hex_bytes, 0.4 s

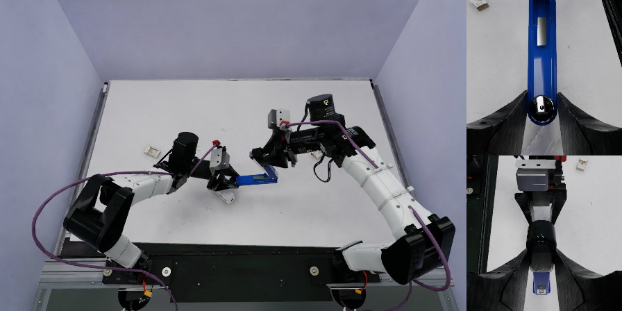R 72 688 405, -93 38 4, 6 2 100, 30. L -1 837 407, 97 25 -6, -6 0 -100, 33. Camera 951, -1 86 51, 100 1 0

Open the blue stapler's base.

800800800800800800FFF7067EE8DA80382F7FBB23
